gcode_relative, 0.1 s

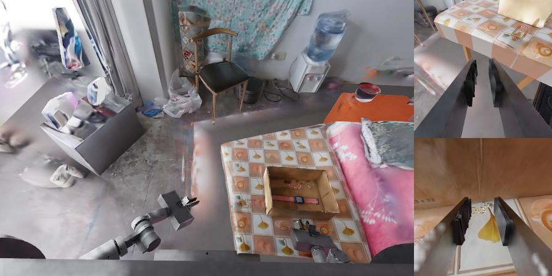R 364 -469 42, 80 -15 -58, -19 -98 0, 27. L 445 60 100, 51 -67 -54, -79 -61 -1, 14. Base. Camera 64 0 1046, 64 1 -77, 1 -100 0

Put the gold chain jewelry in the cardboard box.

T1 G91 G1 X2.0 Y-4.4 Z-2.9 A0.0 B0.0 C0.0 S27.0
T2 G91 G1 X0.0 Y0.0 Z0.0 A0.0 B0.0 C0.0 S14.3
